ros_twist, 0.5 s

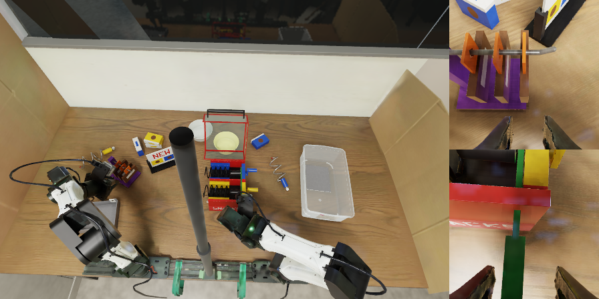R 182 -115 84, 56 -1 -83, 6 -100 5, 44. L 287 393 123, 63 -33 -71, -46 -89 0, 24. Camera -112 -36 1008, 54 0 -84, 3 -100 2

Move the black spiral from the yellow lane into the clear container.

right_twist: {linear: {x: -0.047, y: -0.002, z: 0.081}, angular: {x: -0.01, y: 0.03, z: 0.05}}
right_gripper: {position: 0.045}
left_twist: {linear: {x: 0.000, y: 0.000, z: 0.000}, angular: {x: 0.00, y: 0.00, z: 0.00}}
left_gripper: {position: 0.024}
